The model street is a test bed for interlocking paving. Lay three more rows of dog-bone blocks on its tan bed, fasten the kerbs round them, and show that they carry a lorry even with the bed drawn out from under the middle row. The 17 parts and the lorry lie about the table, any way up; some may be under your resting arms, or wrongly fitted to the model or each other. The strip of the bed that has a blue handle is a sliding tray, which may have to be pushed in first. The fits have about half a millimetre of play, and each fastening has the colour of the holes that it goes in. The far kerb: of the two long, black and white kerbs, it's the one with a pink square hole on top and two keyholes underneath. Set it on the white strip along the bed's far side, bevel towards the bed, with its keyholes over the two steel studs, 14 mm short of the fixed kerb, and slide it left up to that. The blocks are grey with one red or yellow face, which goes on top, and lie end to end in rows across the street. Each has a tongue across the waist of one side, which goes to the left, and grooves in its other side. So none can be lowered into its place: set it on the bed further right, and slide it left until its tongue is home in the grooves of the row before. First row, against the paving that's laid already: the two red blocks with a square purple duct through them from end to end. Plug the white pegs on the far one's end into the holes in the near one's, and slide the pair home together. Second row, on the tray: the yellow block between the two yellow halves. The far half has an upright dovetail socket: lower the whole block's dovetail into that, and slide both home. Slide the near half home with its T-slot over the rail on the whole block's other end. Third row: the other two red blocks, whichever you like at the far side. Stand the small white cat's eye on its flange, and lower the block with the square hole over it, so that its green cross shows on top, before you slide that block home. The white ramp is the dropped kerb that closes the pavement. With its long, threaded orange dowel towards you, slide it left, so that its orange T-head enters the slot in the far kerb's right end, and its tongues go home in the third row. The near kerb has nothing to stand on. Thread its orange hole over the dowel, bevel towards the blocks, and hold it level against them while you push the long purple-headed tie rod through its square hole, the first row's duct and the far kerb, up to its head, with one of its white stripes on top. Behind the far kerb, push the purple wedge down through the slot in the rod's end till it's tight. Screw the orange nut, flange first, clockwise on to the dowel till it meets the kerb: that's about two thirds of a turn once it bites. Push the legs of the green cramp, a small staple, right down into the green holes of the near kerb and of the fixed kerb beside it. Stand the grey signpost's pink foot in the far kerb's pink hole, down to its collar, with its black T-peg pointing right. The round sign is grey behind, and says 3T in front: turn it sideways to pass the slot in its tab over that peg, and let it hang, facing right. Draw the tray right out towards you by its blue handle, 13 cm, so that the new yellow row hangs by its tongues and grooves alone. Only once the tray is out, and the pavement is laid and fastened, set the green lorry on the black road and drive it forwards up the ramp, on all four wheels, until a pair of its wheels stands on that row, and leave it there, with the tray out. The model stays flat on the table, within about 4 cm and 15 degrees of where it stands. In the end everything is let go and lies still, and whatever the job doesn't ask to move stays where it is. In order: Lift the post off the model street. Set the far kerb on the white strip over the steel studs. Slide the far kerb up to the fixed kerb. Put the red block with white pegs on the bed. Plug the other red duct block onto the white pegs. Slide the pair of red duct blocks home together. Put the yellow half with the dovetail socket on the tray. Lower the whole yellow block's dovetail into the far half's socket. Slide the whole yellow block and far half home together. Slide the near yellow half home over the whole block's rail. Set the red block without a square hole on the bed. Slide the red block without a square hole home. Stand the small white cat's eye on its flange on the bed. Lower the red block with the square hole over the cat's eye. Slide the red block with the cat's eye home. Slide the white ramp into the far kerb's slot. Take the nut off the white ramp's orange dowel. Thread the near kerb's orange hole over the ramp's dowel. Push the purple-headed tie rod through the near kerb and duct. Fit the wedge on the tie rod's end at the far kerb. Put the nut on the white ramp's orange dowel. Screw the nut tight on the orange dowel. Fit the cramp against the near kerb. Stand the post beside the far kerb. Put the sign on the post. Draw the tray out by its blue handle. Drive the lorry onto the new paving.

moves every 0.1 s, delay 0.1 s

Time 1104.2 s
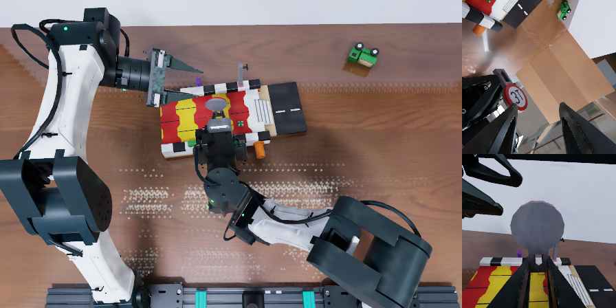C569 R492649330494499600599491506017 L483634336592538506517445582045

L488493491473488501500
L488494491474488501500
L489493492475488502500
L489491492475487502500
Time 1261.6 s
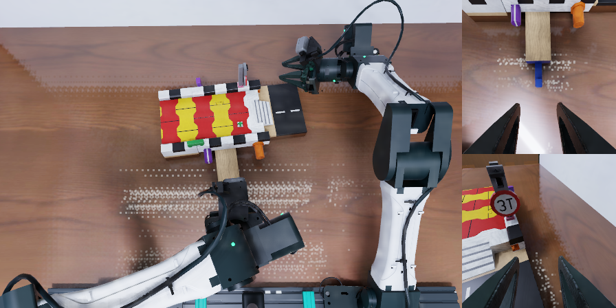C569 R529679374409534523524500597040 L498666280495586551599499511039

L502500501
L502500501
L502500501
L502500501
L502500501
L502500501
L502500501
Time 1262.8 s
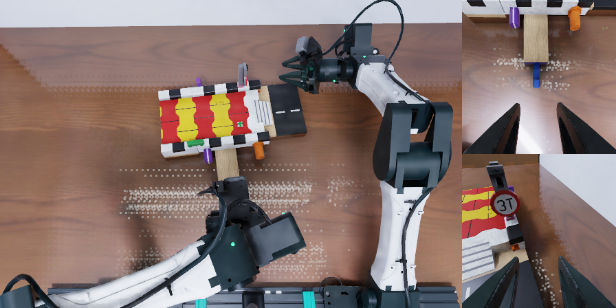C569 R529679374409534523524500597040 L499665280496586552599498512039

R509508511494512492540 L500503500
R514511515492518488531 L500503500
R517510517491522487512 L500503500
R520504518493524487506 L500502500
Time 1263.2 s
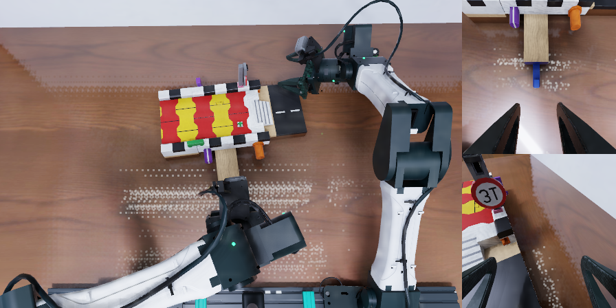C569 R532683377414542529533503594088 L499666280496586552599498512039

R522496519494525487500
R523490519495526488500
R525489518496527489500
R526489516497528491500
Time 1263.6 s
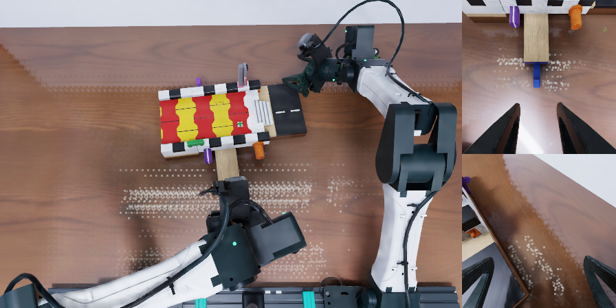C569 R538686381428554544554504584091 L499666280495586551599498512039

R527490515497529492500
R528489513498529493500
R529488513499529494500
R529486511500529495500
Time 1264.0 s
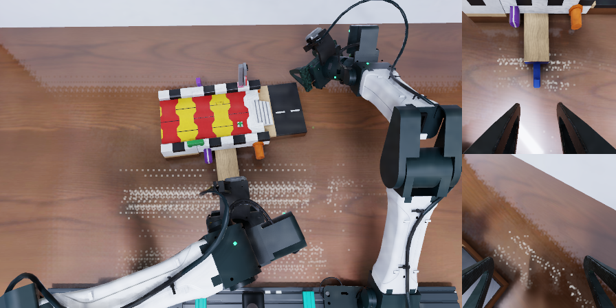C569 R546686386446561559574501567091 L499666280495586551599499512039

R530485510500530495500
R530484509501530496500
R530483509503530496500
R531482507504530496500
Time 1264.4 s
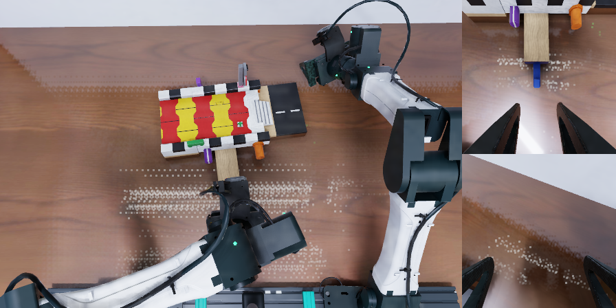C569 R555686388466563570589498545091 L499666280495586551599499512039

R532482505504530497500
R533481503505530498500
R533480502506531498500
R533478499507531499500
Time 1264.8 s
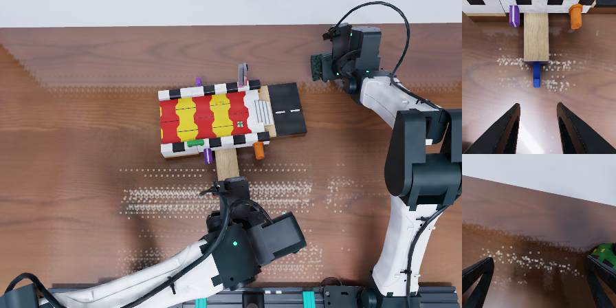C569 R564685390488562577598495520091 L499666280495586551599499512039

R532477497508530499500
R532475495510530500500
R533474493511530500500
R532473490511529501500
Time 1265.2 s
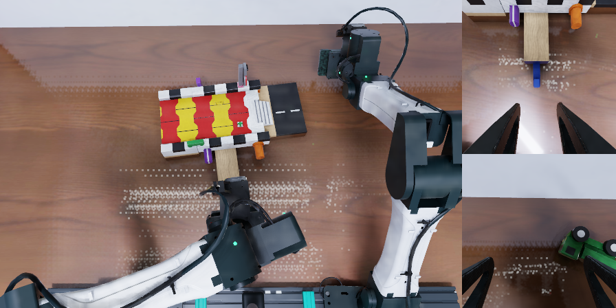C569 R573683390509557582600494493091 L499666280495586551599499512039

R531473488511529501500
R522475491509522500500
R520475491510520500500
R518476490510518500500
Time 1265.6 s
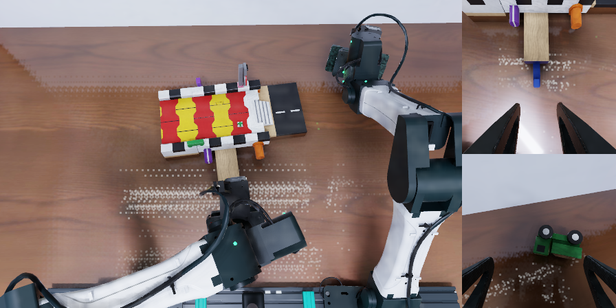C569 R581680388528552581595495470091 L499666280495586551599499512039

R517476489510517500500
R514477490508515500500
R509482492507511500500
R506487494506508500500
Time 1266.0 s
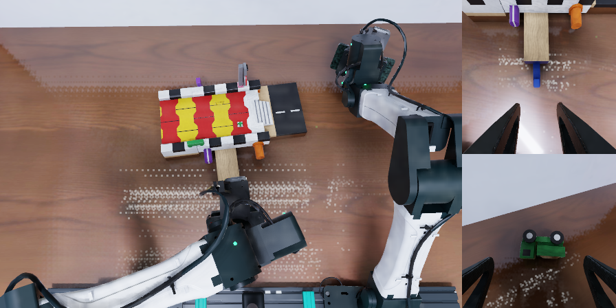C569 R585678386538547580591498458091 L499666280495586551599499512039

R503491495505506499500
R502494495504506499500
R502498495503505499500
R502499495502505499500
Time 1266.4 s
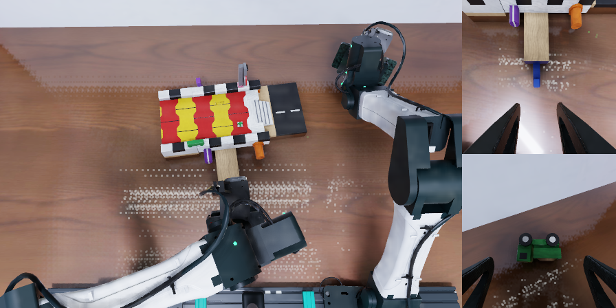C569 R586677385540544580589500455091 L499666280495586551599499512039

R502499495501504499500
R501499495501504499500
R501499495501504499500
R501500495501504499500
R501499496501503499500
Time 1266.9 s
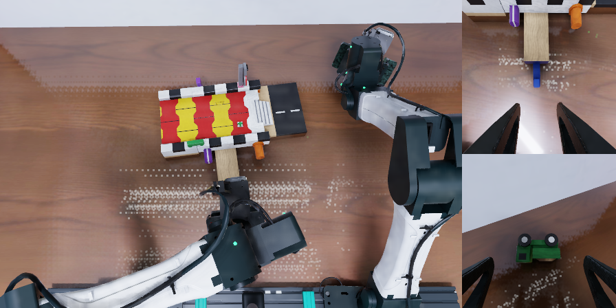C569 R587677385541544580589500454091 L499666280495586551599499512039

R501499496501503499500
R500500496500503499500
R500500495500503499500
R500500496501503499500
R501500496500503499500
R500500495500503499500
R500500495500503499500
R501500495500503499500
R503509500500503499500
R506517504500504498500
R506526508500504498500
R507533510498503498500
R509527512499503498500
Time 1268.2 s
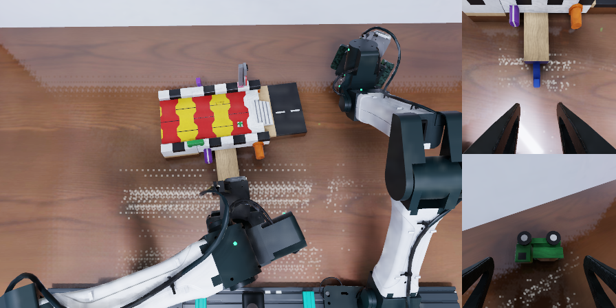C569 R587682387541544580589500454091 L499666280495586551599499512039

R509517515501503498500
R509510516503503498500
R511509514502503498500
R511507509501503498500
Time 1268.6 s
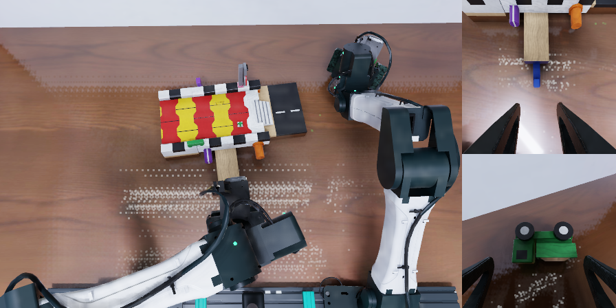C569 R587689390542544580589500454091 L499666280495586551599499512039

R511507508500503498500
R510506508
R509507508
R510509507
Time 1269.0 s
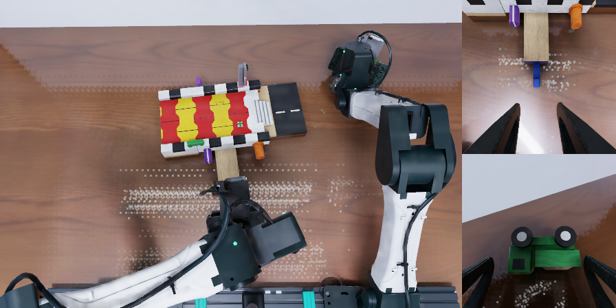C569 R588690393542543580588501453091 L499666280495586551599499512039

R510510507
R510510508
R508509506
R506507504
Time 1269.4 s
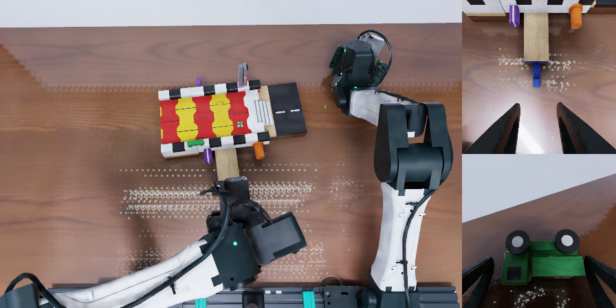C569 R590692394543543579588501452091 L499666280495586551599499512039

R505505503
R505505503
R505505502
R505506502
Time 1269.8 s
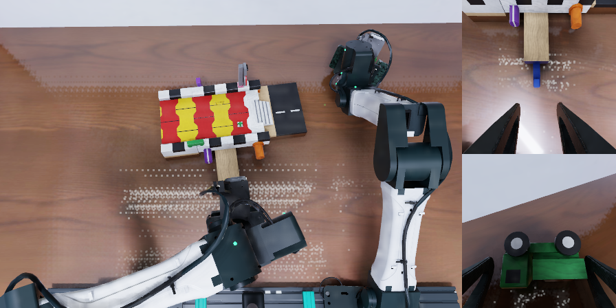C569 R590692395543543579588500452091 L499666280495586551599499512039

R505506502
R505506502
R505506502
R505505502
R505505500
R504503500
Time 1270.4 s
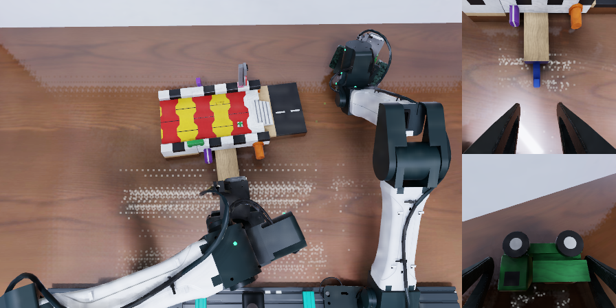C569 R591693395543543579588500452091 L499666280495586551599499512039

R503500500
R502499500
hold
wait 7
R501500500501501500495
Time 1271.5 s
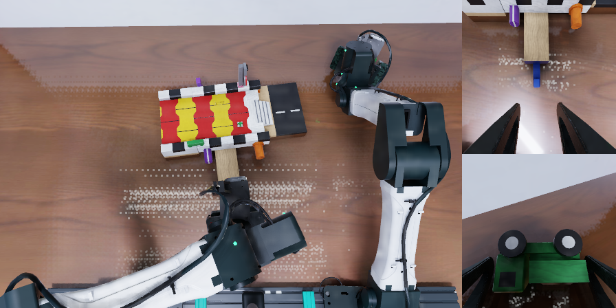C569 R591693395544543579588499452091 L499666280495586551599499512039

R501500500501500500495
R500500500500500500492
R500500500500500500492
R500500500501500500492
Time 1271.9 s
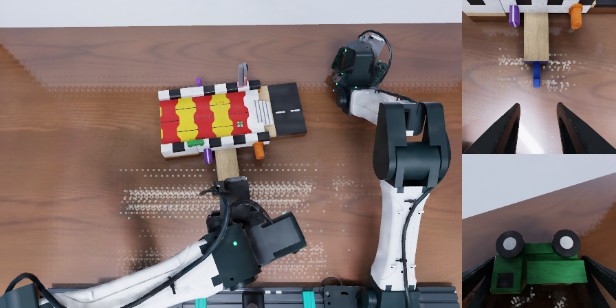C569 R591693395544543579587499452082 L499666280495586551599499512039

R500500500501500500492
R500500500500500500492
R499500500500500500492
R500500500500500500492
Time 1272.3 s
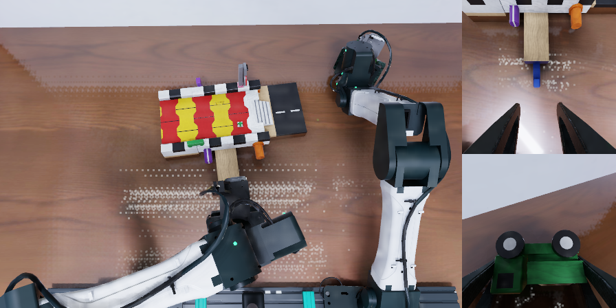C569 R591693395544543579587499451072 L499666280495586551599499512039

R500500500500500500495
R500500500500500500495
R500500500500500500506
hold
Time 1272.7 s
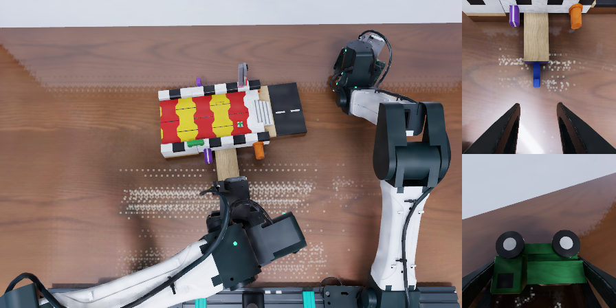C569 R591693395544543579587499451072 L499666280495586551599499512039

hold
hold
R500486500
R500473500
R499459499
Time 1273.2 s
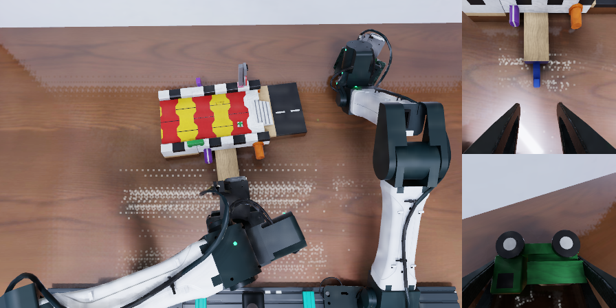C569 R592693395544544578587498451072 L499666280495586551599499512039

R499446498
R496437490499499503500
R495428482497498505500
R495429490503498505500
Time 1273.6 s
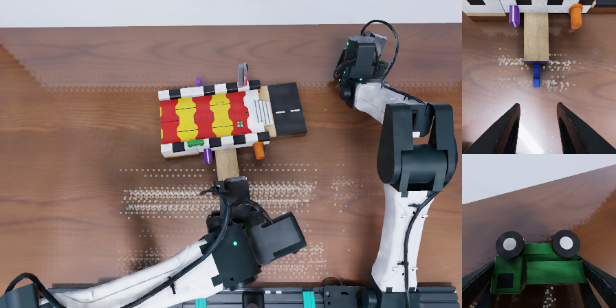C569 R592691390545555571587491452072 L499666280495586551599499512039

R493438485502498508500
R491460472493497510500
R489471462488497512500
R488468462489497513500
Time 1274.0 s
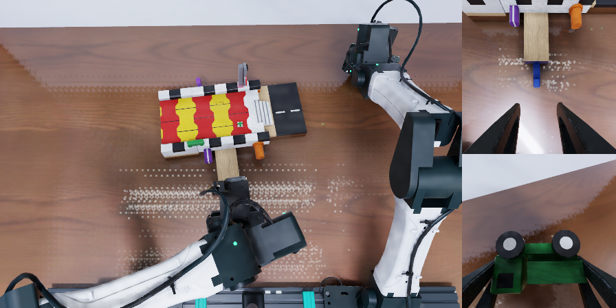C569 R591682381541566563588488455072 L499666280495586551599499512039

R489466477497498511500
R489467477497498511500
R488471470492498511500
R490470479496498510500
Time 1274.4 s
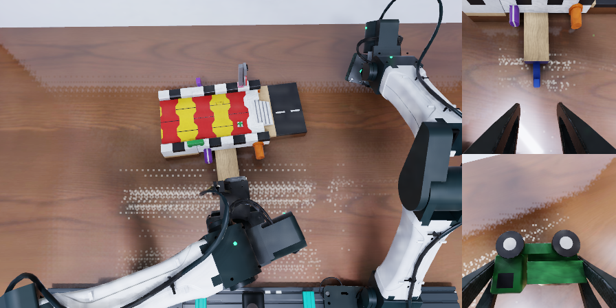C569 R589681369534581549590487459072 L499666280495586551599499512039

R490463483498499510500
R489461476495498511500
R490464482498499509500
R490465483498499510500
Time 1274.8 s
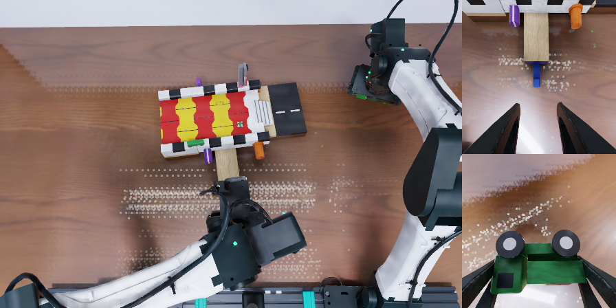C569 R588680358527591533592487462072 L499666280495586551599499512039

R488469475494498510500
R490472481497499509500
R489473481497499509500
R488474473493498510500
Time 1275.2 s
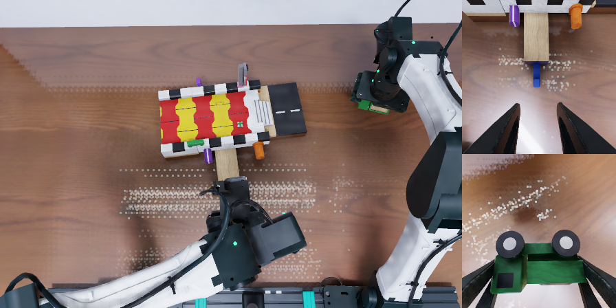C569 R586678349520596519593488464072 L499666280495586551599499512039

R490476479496498509500
R490478480496498509500
R489480473492497510500
R489481478495497509500
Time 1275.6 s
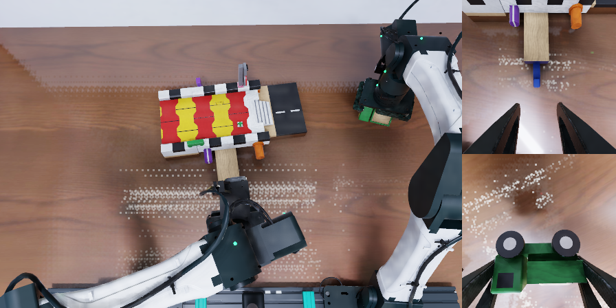C569 R585677339513599504594489467072 L499666280495586551599499512039

R489485479495497510500
R488489471491497510500
R489489475493498509500
R489493474492498509500
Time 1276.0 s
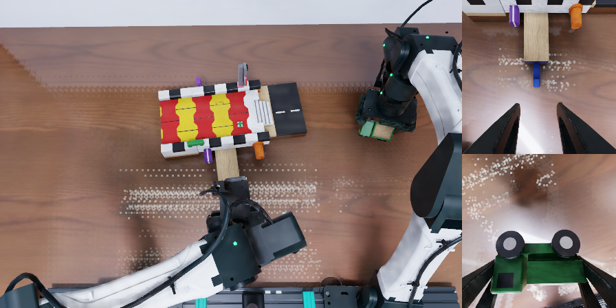C569 R583677329506599489595491470072 L499666280495586551599499512039

R488497466487498511500
R489498470489498509500
R489502470489498510500
R488505467487498510500
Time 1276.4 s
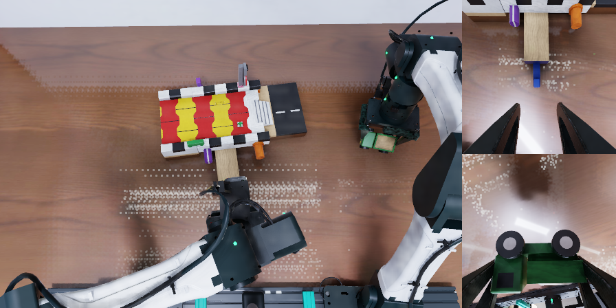C569 R582676321501597477596493473072 L499666280495586551599499512039

R488506464486499510500
R489505475491499508500
R490504478491500507500
R490504478491500507500
